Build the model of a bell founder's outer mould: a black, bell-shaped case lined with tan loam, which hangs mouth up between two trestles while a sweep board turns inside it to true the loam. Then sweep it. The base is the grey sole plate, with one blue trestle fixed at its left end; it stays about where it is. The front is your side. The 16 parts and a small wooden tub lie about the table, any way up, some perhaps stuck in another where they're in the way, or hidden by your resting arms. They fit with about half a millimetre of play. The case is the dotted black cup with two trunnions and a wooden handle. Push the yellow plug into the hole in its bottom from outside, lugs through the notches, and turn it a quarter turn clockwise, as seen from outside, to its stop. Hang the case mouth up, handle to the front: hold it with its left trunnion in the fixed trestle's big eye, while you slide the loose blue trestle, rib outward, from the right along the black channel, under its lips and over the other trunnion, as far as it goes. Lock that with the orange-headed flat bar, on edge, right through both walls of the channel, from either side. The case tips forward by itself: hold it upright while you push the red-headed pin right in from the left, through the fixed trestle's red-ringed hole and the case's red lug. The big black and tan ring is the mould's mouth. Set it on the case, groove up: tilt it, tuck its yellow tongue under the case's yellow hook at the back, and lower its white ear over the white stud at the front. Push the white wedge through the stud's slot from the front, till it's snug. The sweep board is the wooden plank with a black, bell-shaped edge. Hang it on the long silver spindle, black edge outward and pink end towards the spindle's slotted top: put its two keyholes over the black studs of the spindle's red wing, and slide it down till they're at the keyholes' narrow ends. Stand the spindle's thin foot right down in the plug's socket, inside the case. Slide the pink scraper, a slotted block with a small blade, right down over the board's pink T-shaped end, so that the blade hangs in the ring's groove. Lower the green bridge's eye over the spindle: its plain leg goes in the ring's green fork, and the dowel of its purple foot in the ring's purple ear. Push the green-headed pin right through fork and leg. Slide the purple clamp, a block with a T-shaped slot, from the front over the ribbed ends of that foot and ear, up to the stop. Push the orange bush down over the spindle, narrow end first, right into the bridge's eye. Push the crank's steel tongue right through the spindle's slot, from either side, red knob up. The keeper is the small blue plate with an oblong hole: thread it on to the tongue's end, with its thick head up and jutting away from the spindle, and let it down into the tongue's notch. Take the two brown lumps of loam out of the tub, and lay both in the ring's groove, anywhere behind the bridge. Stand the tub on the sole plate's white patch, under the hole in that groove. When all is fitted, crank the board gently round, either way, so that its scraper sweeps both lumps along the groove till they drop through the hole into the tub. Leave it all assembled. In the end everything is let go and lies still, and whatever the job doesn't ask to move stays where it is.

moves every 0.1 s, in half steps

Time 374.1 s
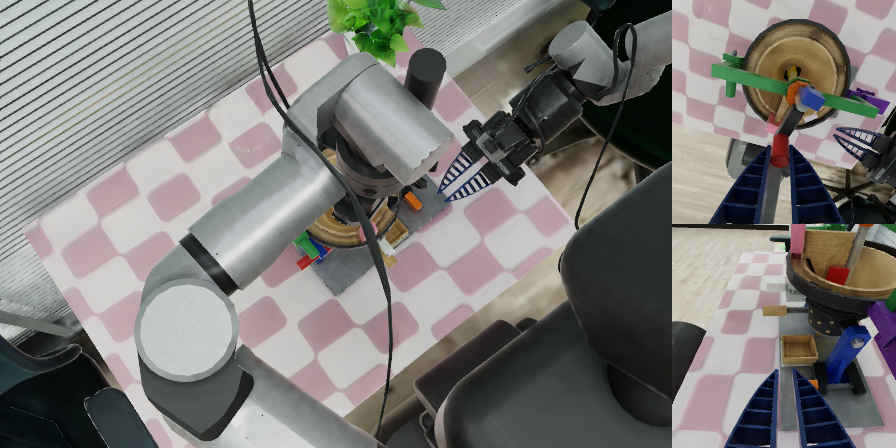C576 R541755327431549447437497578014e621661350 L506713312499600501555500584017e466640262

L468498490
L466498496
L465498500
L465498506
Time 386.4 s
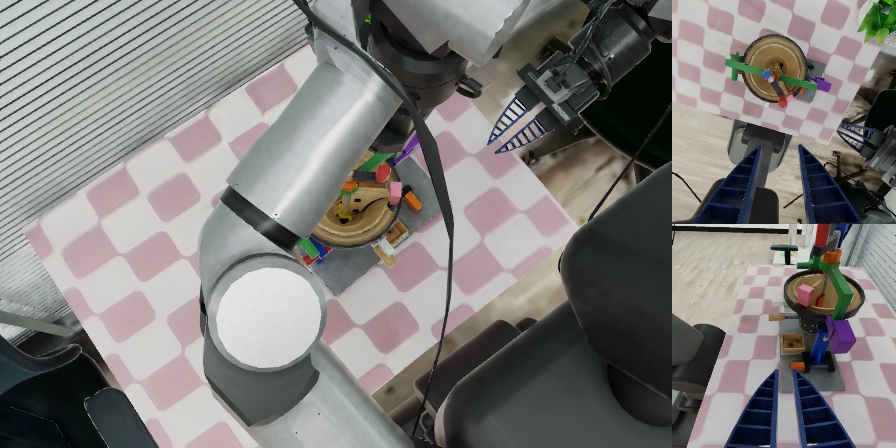C576 R557732339431549447437496578014e635644346 L514675321498600501555500584035e483620267

hold
hold
hold
hold
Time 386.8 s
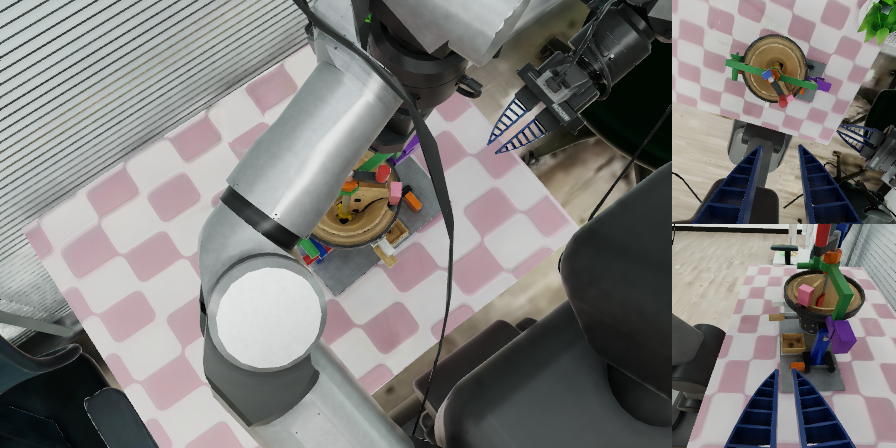C576 R557732339431549447437496578014e635644346 L514675321498600501555500584035e483620267

hold
hold
hold
hold
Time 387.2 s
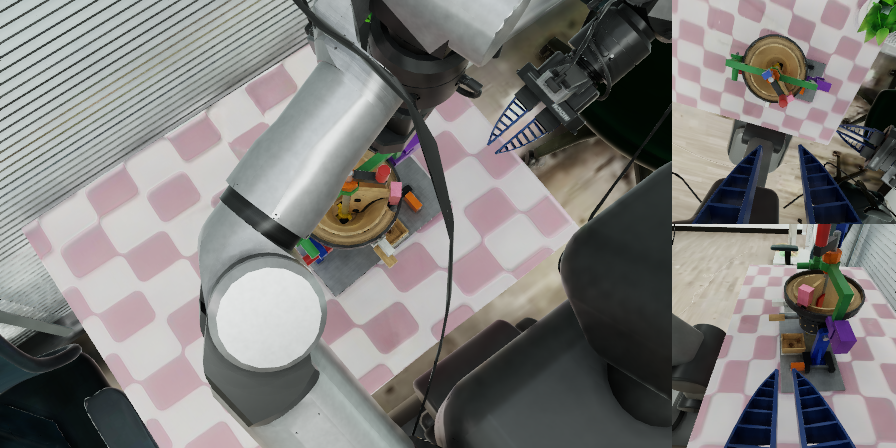C576 R557732339431549447437496578014e635644346 L514675321498600501555500584035e483620267

done
